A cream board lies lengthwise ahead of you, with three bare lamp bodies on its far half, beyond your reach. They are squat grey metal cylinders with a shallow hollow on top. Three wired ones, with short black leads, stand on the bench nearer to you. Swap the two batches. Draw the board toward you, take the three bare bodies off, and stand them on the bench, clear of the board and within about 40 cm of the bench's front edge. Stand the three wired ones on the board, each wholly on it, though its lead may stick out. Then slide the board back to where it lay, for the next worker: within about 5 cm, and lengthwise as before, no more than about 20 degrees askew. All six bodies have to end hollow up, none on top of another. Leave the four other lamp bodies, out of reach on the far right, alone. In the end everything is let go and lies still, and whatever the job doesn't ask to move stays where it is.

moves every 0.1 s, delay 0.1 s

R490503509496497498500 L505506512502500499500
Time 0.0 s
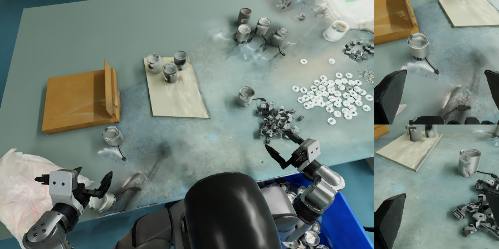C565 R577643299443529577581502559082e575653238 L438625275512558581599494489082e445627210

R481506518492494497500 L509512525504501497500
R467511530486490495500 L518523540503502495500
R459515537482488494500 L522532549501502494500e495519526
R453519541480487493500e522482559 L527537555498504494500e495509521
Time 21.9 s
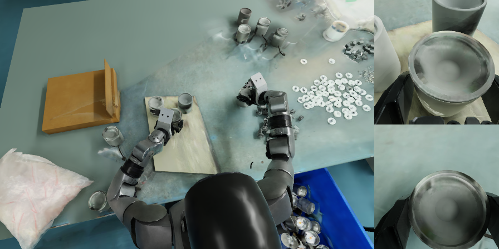C565 R563664359458570558583503556062e572633290 L488665335532554578594495465062e452646260

R500500500500500500460 L504489503503501500460
L504489503503501500490
L504488503504502500490
L503488504504502500490
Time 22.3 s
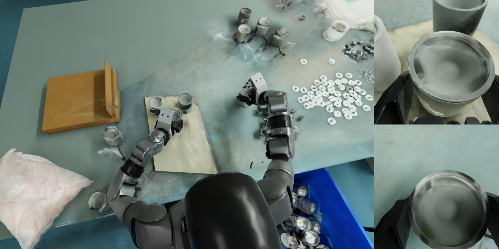C565 R563664359458570558583503556062e572633290 L488665336531554578594496466062e452646260

L503488504504502500490
R498489498 L502474503504501500490
R496479496 L502459503504501500490
R485472486501495500490 L482449497504498499490
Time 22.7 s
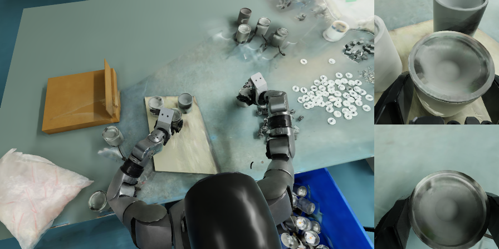C565 R562662358459571558583502556062e573633290 L487663335530555578594497466062e450644259

R474472477501489501490 L463448492505495499490
R461480467501483502490 L445459486505492499490
R456487463501479501490 L443467484505493498490
R454493460501478501490 L440471484505493498490
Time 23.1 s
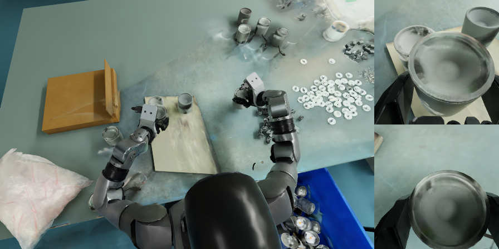C565 R554656350451571551574503567062e576634287 L471654331523556580597497474062e444638254

R453493460501477501490 L437467488508491499490
R453495459501477501490 L435466489508491499490e490484470
R453496459501477501490 L434467489508491499490e493485474
R454497458500477501490 L430467488508490501490
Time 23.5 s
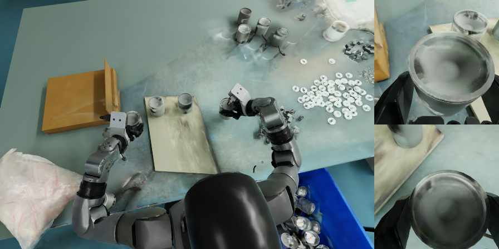C565 R538655337439570536553502585062e577637284 L448651323516557581599494485062e438632241

R455497458500477501490 L427467488508489503490
R455499458500477501490 L429467488508490502490
R455498458500477501490 L429470487507490502490
R455498458500477500490 L435487488506491503490
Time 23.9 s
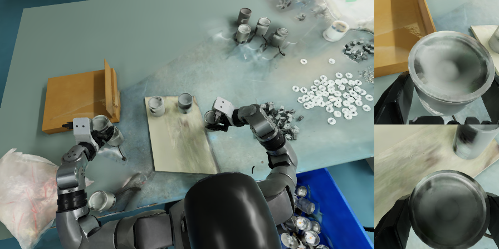C565 R522654323430570518527503596062e574639285 L423646316505555583600493499062e437627235

R456498459500477500490 L443505490506492503490
R460503462500480500490 L462525494504496503490
R464508466499483500490 L477536498503498503490
R475515476499490500490 L491536502503500504490
